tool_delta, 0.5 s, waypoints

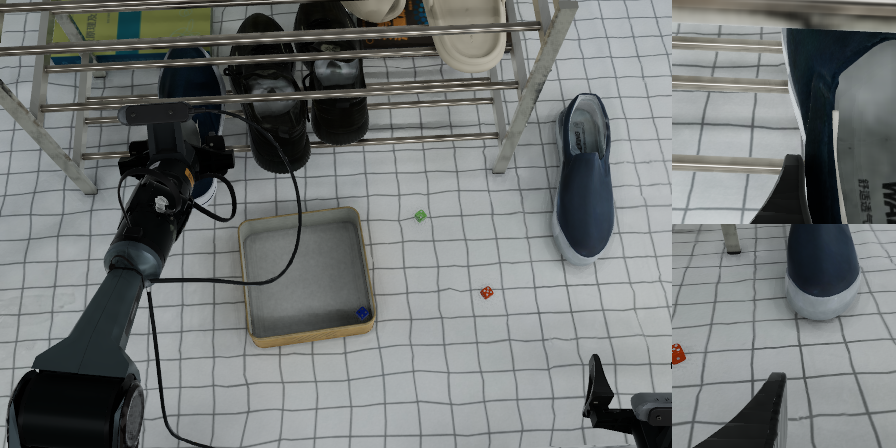R 376 897 158, 0 40 92, 100 1 -1, 100. L -207 870 456, -6 68 73, 100 0 8, 69. Camera 1013, 0 93 36, 100 0 0

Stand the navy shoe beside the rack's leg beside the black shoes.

R500500500 L510500538500500500482
